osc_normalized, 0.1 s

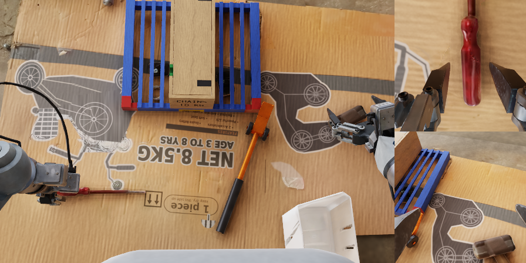R 417 -321 236, 78 23 -58, 27 -96 -1, 101. L 263 331 51, 0 -12 -99, -100 3 0, 43. Camera 107 12 1219, 25 0 -97, -1 -100 0

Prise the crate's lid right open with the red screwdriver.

[0.000, 0.000, 0.000, 0.000, 0.000, 0.000, -1.00, 0.000, -0.008, -0.052, 0.000, 0.000, 0.000, 0.18]
